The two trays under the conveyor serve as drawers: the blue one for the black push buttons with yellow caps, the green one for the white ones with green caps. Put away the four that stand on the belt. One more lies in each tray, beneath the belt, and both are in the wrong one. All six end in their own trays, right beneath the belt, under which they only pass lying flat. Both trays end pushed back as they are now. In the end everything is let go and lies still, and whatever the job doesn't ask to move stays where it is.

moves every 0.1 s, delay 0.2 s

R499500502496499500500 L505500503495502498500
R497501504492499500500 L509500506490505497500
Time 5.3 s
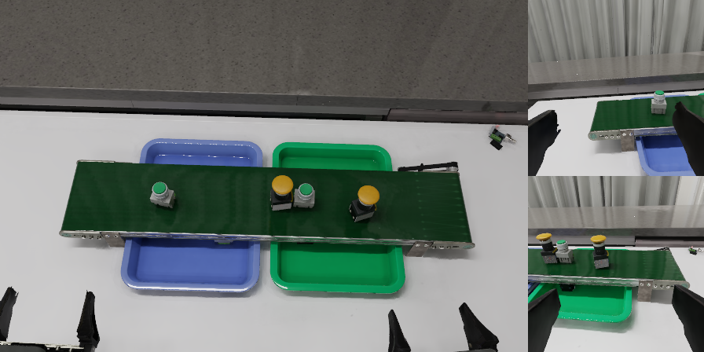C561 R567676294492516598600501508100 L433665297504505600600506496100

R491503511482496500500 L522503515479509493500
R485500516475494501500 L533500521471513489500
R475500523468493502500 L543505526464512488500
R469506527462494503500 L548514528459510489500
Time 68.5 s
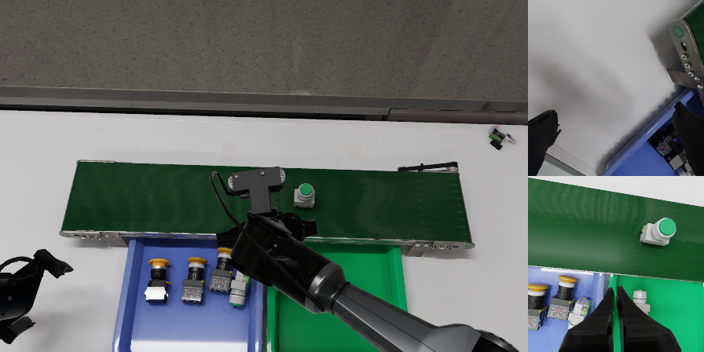C561 R513680325507590544599488509000 L418697304519593531557464573099

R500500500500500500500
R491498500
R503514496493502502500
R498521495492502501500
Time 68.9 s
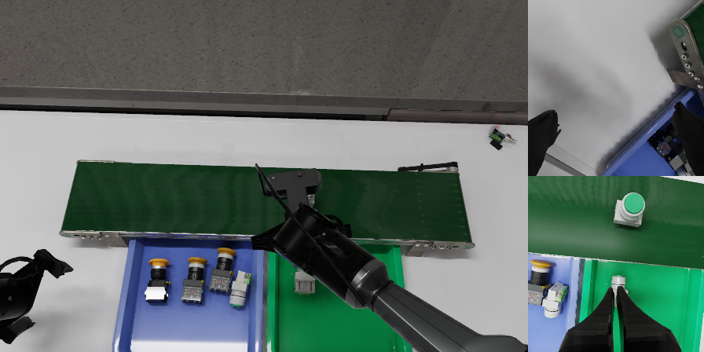C561 R522679323506592538599489509000 L418697304519593531557464573099

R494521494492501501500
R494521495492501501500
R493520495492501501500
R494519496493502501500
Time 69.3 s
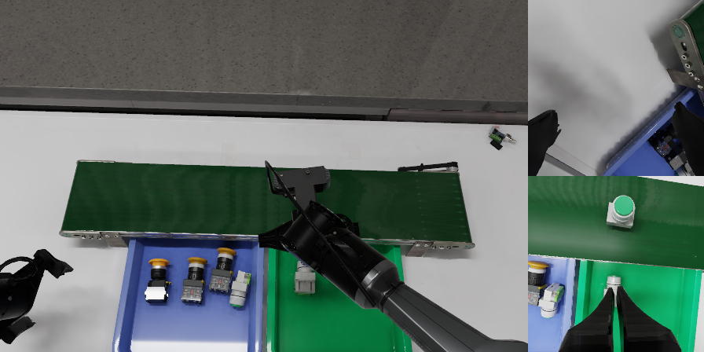C561 R524679323506593537599490508000 L418697304519593531557464573099

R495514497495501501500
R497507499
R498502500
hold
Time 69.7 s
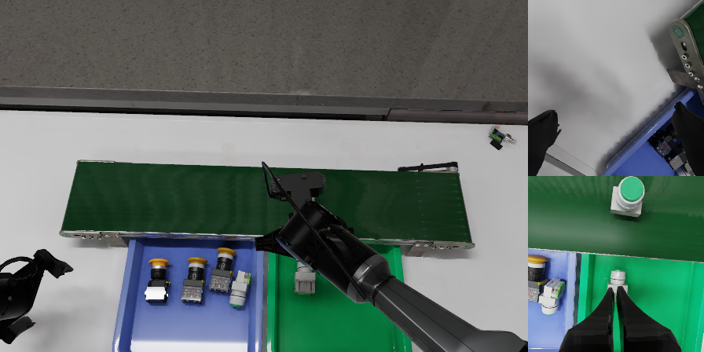C561 R523683322506595531599491508000 L418697304519593531557464573099

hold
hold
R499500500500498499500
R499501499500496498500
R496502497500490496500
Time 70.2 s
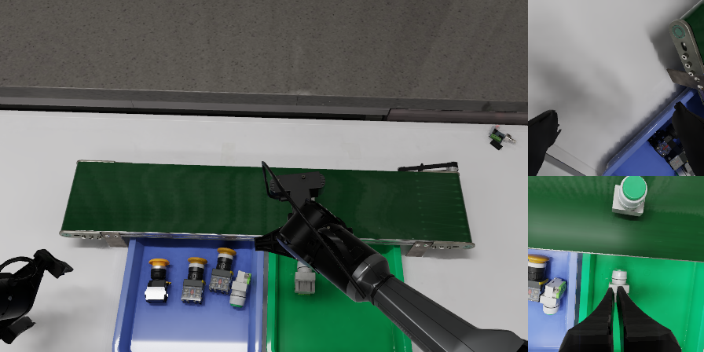C561 R522684322506595531599492508000 L418697304519593531557464573099

R494502496499484495500
R492503493499476492500
R489504491499470490500
R486506488498463488500
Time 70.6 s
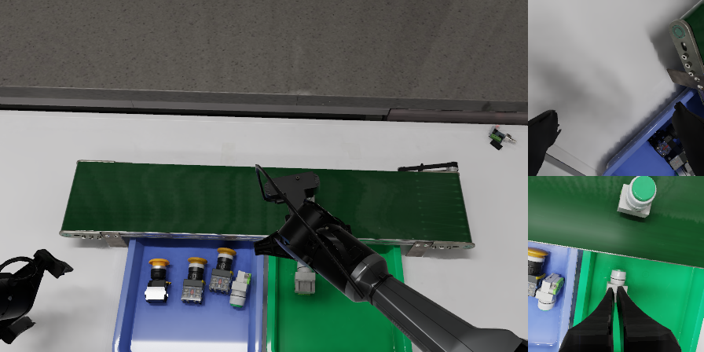C561 R522684322506595531598488519000 L418697304519593531557464573099

R484507487498458486500
R484508486498454485500
R483509485498453484500
R483510486498452484500
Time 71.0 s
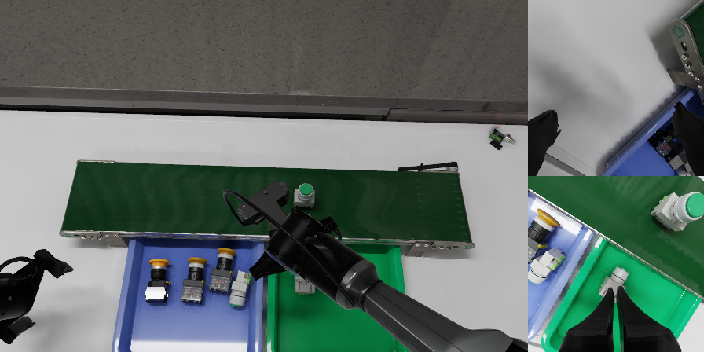C561 R518686319505595530580478556000 L418697304519593531557464573099

R483511486497452484500
R484512486497452484540
R484513485497452484540
R483512485497452484532
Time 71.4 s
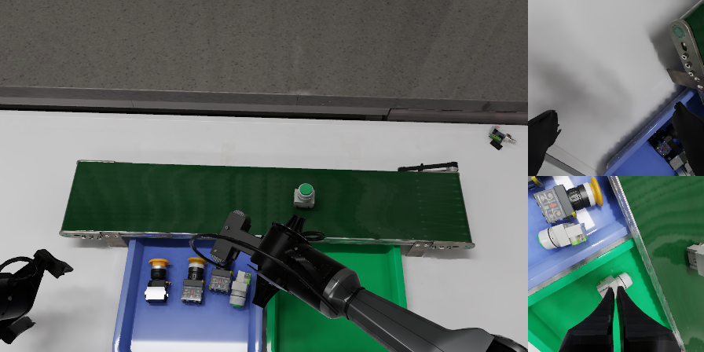C561 R513690315505596528537472589005 L418697304519593531557464573099

R483512485497452484512
R483511485498452485500
R483509486498452486500
R482507487498451486500
